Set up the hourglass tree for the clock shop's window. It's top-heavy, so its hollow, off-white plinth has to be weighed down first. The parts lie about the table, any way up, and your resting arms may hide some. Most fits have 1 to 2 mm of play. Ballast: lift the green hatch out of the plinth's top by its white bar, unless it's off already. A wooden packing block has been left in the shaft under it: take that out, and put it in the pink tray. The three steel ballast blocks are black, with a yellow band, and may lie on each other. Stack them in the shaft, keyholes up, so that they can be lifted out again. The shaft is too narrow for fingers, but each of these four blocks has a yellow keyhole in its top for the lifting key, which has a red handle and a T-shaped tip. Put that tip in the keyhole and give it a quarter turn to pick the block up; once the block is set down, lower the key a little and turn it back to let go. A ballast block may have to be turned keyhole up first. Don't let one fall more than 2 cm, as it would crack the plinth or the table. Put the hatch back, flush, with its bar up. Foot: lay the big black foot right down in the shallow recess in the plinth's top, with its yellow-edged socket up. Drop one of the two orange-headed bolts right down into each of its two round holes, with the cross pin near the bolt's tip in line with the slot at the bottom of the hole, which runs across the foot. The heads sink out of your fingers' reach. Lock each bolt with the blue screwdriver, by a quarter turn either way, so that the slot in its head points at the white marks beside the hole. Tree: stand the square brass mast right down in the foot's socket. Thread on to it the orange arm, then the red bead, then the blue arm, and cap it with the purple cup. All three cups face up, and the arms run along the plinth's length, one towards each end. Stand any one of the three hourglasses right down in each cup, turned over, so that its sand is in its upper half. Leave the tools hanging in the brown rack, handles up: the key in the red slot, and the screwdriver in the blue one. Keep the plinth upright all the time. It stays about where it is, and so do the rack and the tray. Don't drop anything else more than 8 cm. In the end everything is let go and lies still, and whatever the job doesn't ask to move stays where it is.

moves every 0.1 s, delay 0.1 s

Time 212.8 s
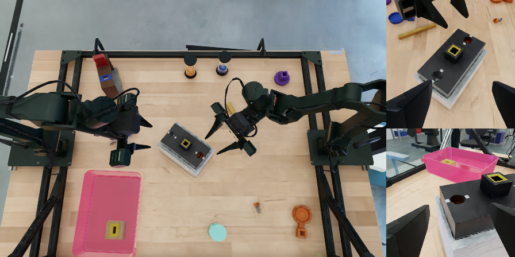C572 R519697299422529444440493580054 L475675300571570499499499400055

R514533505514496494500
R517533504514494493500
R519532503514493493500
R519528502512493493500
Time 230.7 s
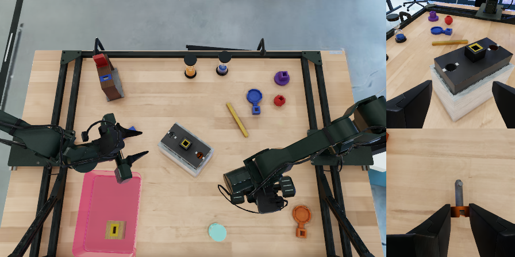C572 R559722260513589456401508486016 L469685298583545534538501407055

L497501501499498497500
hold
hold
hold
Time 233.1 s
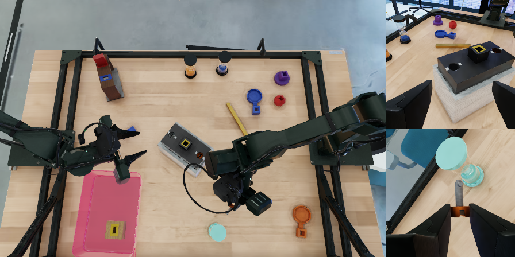C572 R533700255486574434439546564016 L468686298583542536540498409055

R484481501491518490490
R486482501491516491490
R487483501492514492490
R489485502493511493490
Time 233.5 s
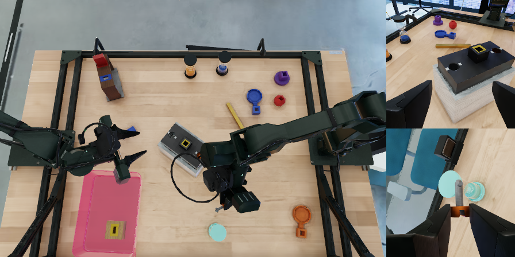C572 R526693255479568430463561570016 L468686298583542536540498409055

R491488502494508494490
R494491501495506496490
R497495500497504497490
R499498500
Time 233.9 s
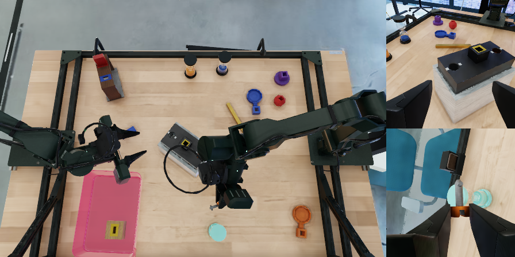C572 R523688255476565428474568569016 L468686298583542536540498409055

hold
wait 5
R499500500500501499490
R496500503499503497490
R492498506497506493490
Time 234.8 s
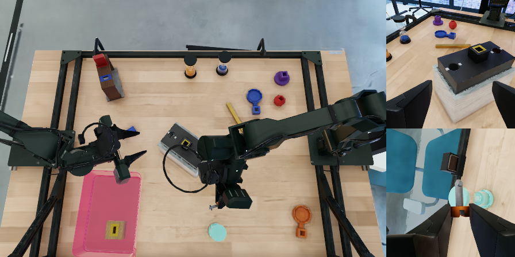C572 R523688255475564427476569569016 L468686298583542536540498409055

R489499509496509489490
R485498512494512486490
R482498515493515483490
R479498518492517481490
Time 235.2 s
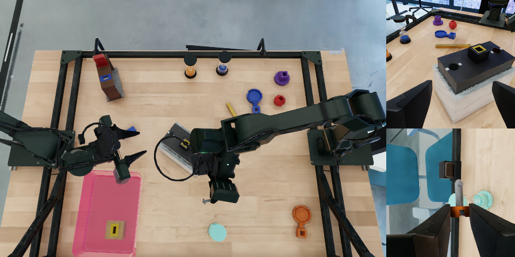C572 R517687260475564427498575566016 L468686298583542536540498409055

R477498521491519479490
R477499524490521477490
R477499527489522476490
R476500529488522475490
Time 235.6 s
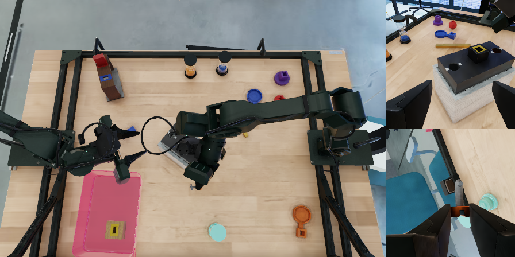C572 R507686268474562427537577552016 L468686298583542536540498409055

R476500531487523474490
R478501533487523474490
R480501534487523474490
R481502534486522475490
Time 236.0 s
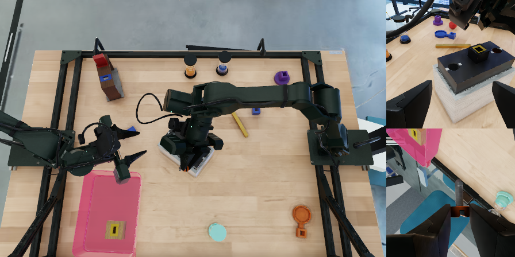C572 R498687282471560425575562521016 L468686298583542536540498409055

R482503534486521475490
R485502533486520477490
R487502532487519479490
R489503529488517480490
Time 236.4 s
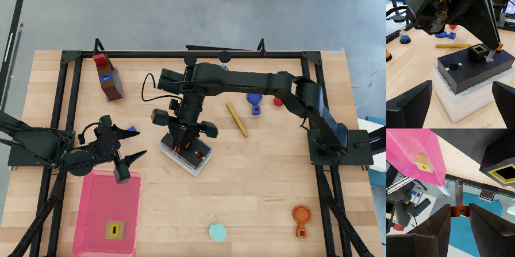C572 R491688296468556424593535487016 L468686298583542536540498409055

R492503527489515482490
R494503523490513485490
R495502519492511489490
R496502513494507492490
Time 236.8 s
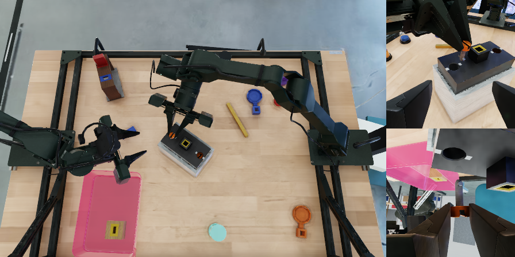C572 R487689306465553423593510464016 L468686298583542536540498409055

R498501508497504495490
R500500502
hold
hold
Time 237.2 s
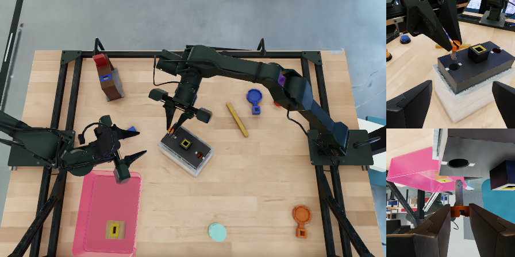C572 R487690309464552423591503459016 L468686298583542536540498409055

hold
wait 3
R499503500
R499506500499501500490
R500507500
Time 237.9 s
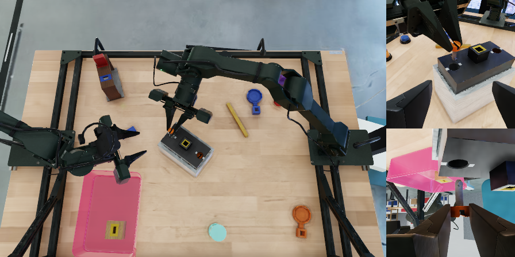C572 R487690309464552423591503459016 L468686298583542536540498409055

R500507500
R500503500
R500502500
R500503500
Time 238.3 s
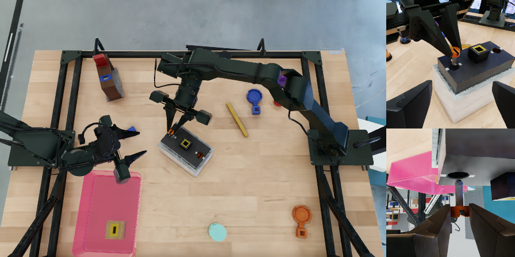C572 R487693309463552423591502458016 L468686298583542536540498409055

R500504500
R500504500
R500503500
R500503500
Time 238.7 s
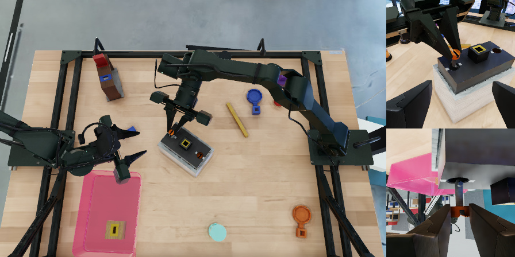C572 R487694309463551423591502458016 L468686298583542536540498409055

R499503500
R499503500
R500503500
R500503501
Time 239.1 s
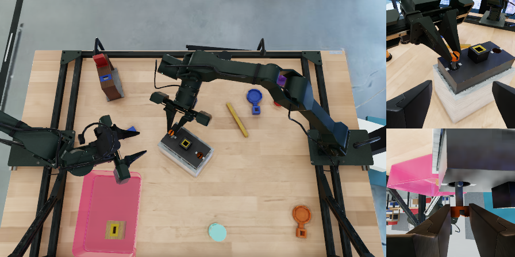C572 R486695309463551423591502458016 L468686298583542536540498409055

R500503500
R500503500
R500503500
R500503500
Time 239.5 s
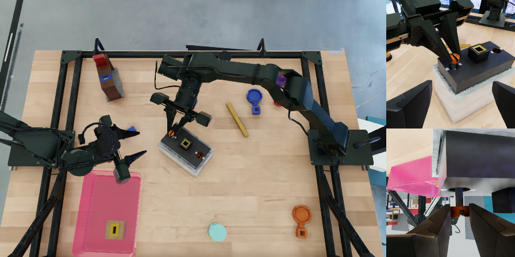C572 R486696309463551423591502458016 L468686298583542536540498409055

R500503500
R500502500
R500503500
R500503500
